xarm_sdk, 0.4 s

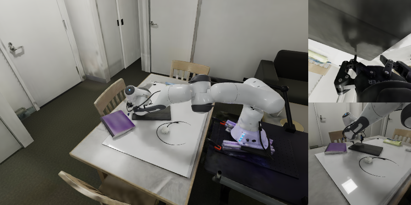R 811 -7 26, 19 -54 -82, 74 63 -24, 88. Camera 221 918 884, 34 -72 -61, -91 -42 -1
arm.set_servo_cartesian([811.0, -7.0, 25.7, -163.9, 31.2, 138.7])
arm.set_gripper_position(850)

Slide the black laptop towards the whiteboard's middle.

arm.set_servo_cartesian([811.5, -8.3, 23.3, -164.1, 30.6, 139.1])
